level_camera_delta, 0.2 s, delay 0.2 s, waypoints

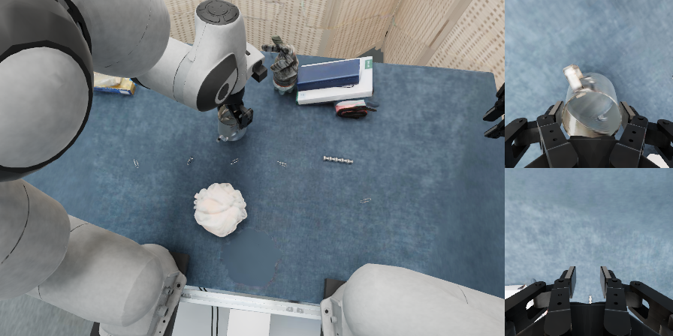R 464 546 305, -1 100 0, -18 -1 -98, 30. L -55 717 422, 0 100 0, 71 0 -71, 64. Camera 815, 0 93 36, 100 0 0

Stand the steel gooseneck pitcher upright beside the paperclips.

R500500501500500500501 L554506485499470500460
